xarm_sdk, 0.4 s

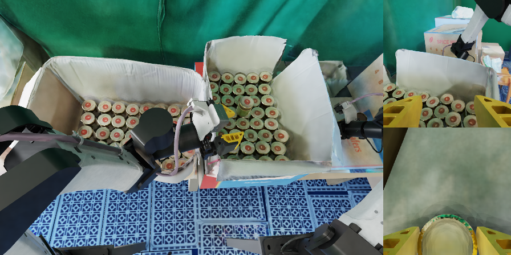R 398 -569 181, 49 28 -82, 33 -94 -12, 48. L 266 -111 481, 26 -96 -2, -96 -26 -2, 47. Camera 53 5 888, 46 -5 -89, -5 -100 3
right.set_servo_cartesian([397.6, -568.6, 181.4, -171.7, -33.5, 15.0])
right.set_gripper_position(434)
left.set_servo_cartesian([266.0, -111.4, 480.9, -140.2, -88.6, -114.5])
left.set_gripper_position(422)

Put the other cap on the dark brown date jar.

right.set_servo_cartesian([413.7, -588.0, 269.0, -178.3, -38.7, 19.3])
right.set_gripper_position(379)
left.set_servo_cartesian([253.4, -98.9, 502.0, -220.4, -89.0, -45.9])
left.set_gripper_position(309)
